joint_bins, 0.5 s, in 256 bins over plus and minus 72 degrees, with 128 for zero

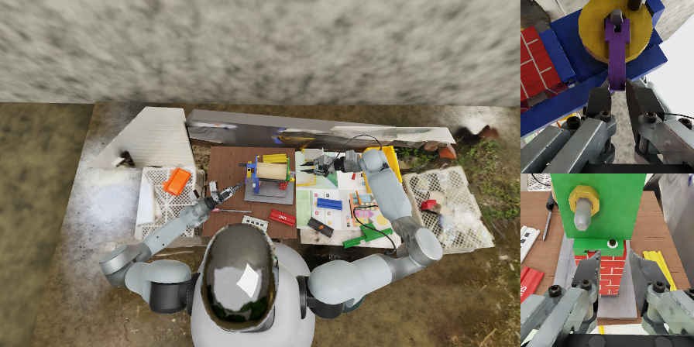R joints -10 25 -31 78 46 5 -70, 475 -205 236, 7 86 -50, 100 -7 2, 23. L joints 49 -41 25 -86 -104 1 57, 407 54 214, 46 -84 28, -48 3 88, 13. Camera 63 -34 1337, 33 1 -94, 3 -100 0

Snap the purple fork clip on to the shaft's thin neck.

128 128 128 128 128 128 128 65 128 126 128 129 128 127 128 0
